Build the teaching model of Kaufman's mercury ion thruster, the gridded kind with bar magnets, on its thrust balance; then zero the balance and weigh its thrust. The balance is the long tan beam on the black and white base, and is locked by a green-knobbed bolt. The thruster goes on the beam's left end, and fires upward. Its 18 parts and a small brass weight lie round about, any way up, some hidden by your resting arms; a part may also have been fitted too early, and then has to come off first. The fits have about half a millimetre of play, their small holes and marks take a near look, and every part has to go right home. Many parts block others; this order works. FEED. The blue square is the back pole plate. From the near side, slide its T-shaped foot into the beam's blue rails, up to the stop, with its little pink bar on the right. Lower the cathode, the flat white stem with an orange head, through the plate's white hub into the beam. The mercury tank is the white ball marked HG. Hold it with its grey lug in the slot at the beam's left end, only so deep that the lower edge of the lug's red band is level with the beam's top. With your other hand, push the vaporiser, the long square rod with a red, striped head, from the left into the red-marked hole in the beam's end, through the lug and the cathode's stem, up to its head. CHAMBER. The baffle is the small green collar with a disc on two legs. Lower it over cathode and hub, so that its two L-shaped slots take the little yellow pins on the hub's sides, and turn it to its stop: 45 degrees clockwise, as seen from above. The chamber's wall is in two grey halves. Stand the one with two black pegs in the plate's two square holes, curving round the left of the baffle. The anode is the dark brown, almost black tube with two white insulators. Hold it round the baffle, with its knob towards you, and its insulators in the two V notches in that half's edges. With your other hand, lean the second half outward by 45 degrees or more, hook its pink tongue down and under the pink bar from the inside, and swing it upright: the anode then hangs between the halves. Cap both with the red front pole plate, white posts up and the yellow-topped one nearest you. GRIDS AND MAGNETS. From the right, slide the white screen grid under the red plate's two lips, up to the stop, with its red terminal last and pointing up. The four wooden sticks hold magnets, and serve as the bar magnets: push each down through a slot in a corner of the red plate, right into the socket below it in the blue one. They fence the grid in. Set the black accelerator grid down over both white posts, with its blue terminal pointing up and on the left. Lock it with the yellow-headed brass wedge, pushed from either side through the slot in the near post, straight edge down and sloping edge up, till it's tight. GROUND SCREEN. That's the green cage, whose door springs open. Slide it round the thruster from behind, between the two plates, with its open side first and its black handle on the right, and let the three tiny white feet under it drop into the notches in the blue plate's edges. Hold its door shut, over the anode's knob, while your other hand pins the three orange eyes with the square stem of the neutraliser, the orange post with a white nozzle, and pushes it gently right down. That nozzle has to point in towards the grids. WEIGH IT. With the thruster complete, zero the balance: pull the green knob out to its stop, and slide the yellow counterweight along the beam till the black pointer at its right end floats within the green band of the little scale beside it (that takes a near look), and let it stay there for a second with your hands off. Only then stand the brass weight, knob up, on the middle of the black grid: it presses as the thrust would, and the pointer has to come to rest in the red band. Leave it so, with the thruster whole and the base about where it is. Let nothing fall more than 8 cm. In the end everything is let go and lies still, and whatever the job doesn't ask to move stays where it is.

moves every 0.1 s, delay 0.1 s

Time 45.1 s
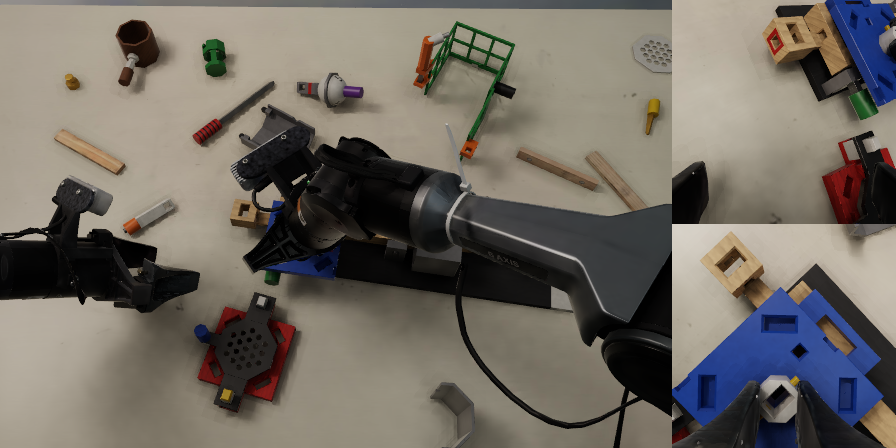C564 R491658327479593530580499560022 L454662319570565530569450448091

R503499516
R503499516
R502499513
R502499510
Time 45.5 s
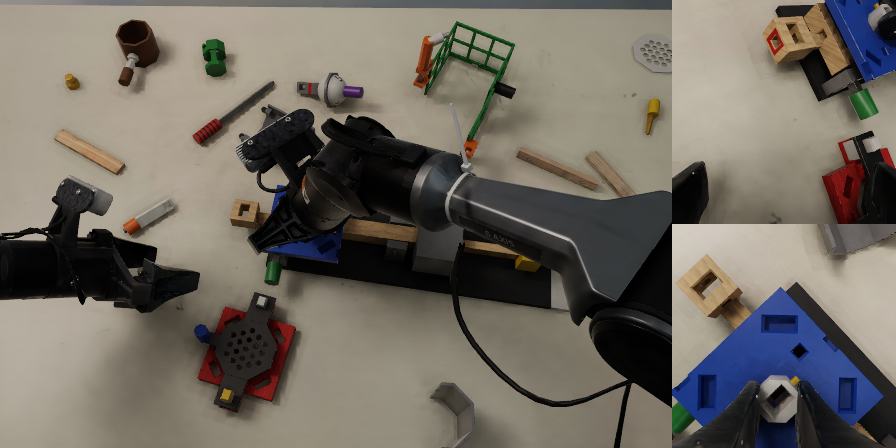C564 R492658332479593530580499560022 L454662319570565530569450448091

R501499507
R501499504
hold
hold
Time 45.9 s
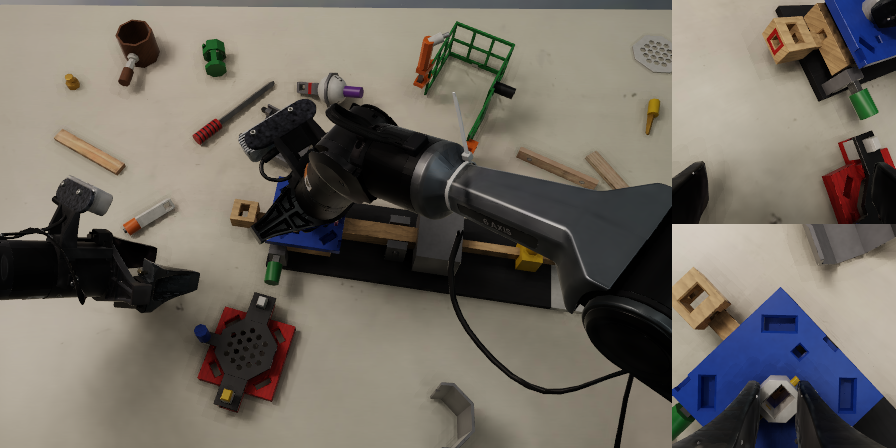C564 R493658334478593530580499560022 L454662319570565530569450448091

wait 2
R499499499 L499500500
R498499497
R499500497500500501517
R499500498500500501517
R498500498500500501513
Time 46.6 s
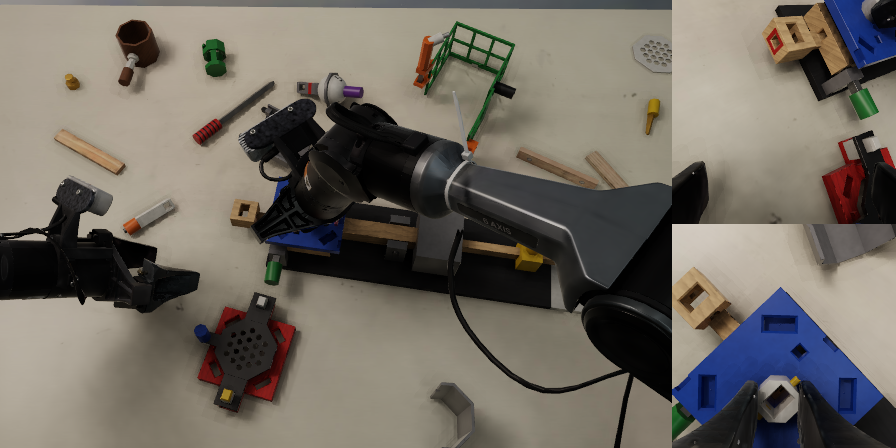C564 R493658334478593530580499560030 L454662319570565530569450448091

R499499498
R499500498
R499500498
R499500498
R501495497 L499498501497497499460
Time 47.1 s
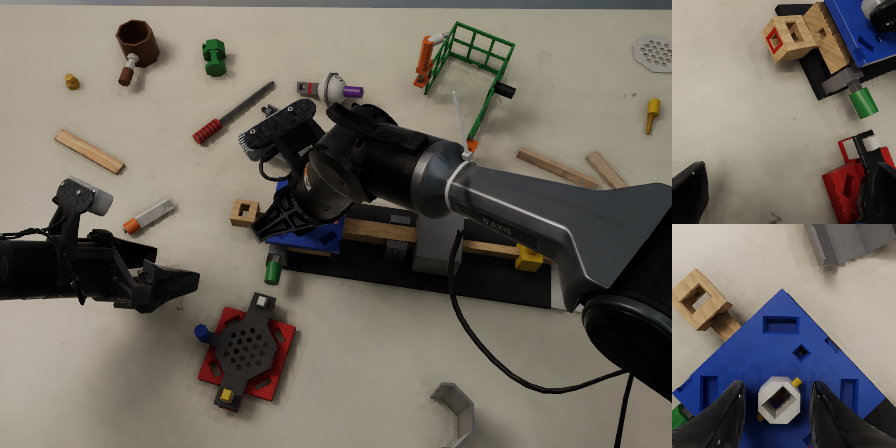C564 R492658334478593530580500560037 L454662319570565530569450447091

R502490496 L499496501494494499460
R505481494 L497492503487489497467
R508475491 L495488505482485496486
R515476492498497498540 L492486506479482496495
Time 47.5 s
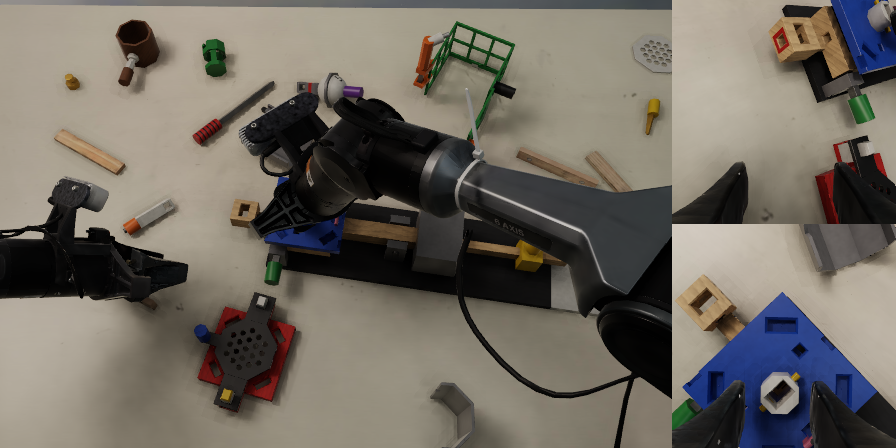C564 R493654334476592531580500560037 L454661319569566529571444458046

R521480494496496497540 L492485506477480495500
R527491500495491497537 L491488506476478495500
R534499506493488497518 L490490507475476495500
R536504509493485499507 L488493508474474496500
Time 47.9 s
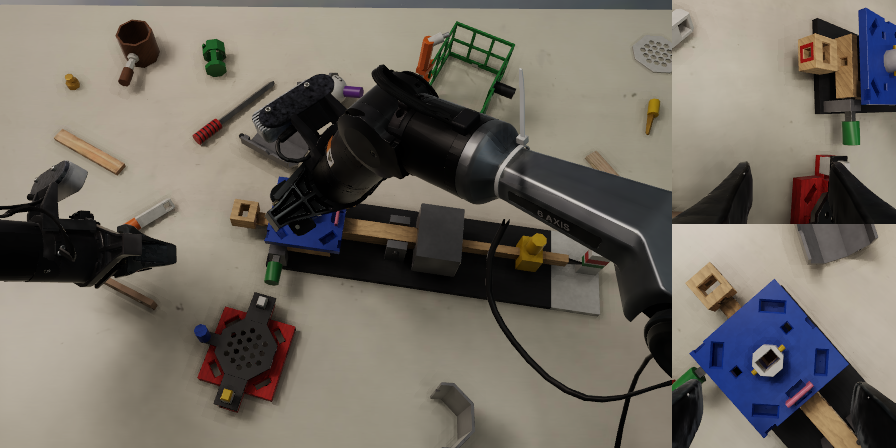C564 R498647333475593527576502564086 L451657320567569527573433492043

R536505508493483500500 L488495508473472496500
R534503508495482503500 L487497509473471495500
R532500507496481505500 L486499509473470496500
R529498507498482507500 L485499510474469496500
